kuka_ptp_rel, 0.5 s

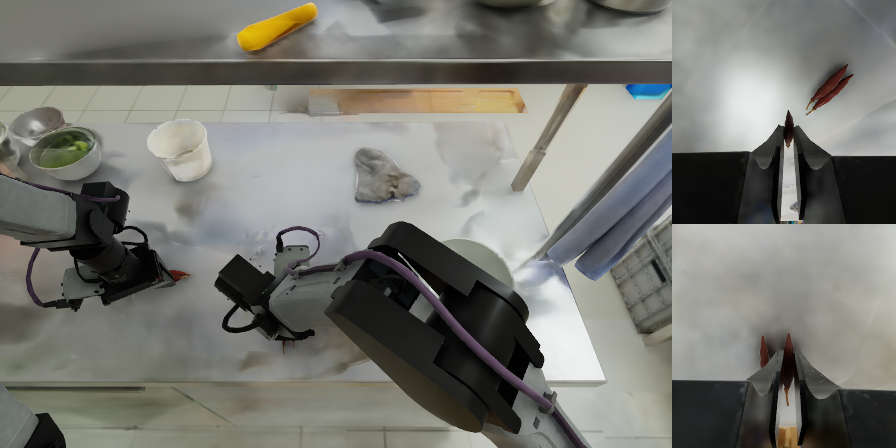R joints 59 139 85 -20 22 52, 267 71 22, 45 2 -89, 7 -100 1, 9. L joints 10 115 50 -20 0 -108, 325 325 54, 9 2 -100, 87 48 9, 8. Camera 23 -28 700, 58 4 -82, 7 -100 -1

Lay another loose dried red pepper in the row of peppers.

R: PTP_REL {A1 0.05, A2 -0.01, A3 -0.04, A4 0.04, A5 -0.01, A6 0.04}
R: GRIP(6.7)
L: GRIP(5.8)
